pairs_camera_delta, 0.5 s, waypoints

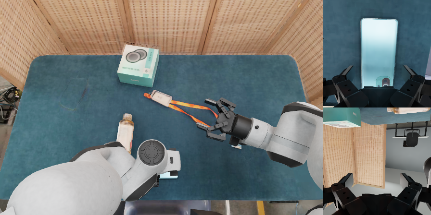R 140 17 697, -92 -36 14, -39 86 -34, 85. L -25 249 830, 0 40 92, 5 91 -40, 85. Camera 908, 0 -37 -93

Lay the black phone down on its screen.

R: position x=+0 y=+0 z=+0 grip=+1 | L: position x=-11 y=-23 z=-65 rotation rx=+2.5 ry=+0.3 rz=+1.6 grip=+1
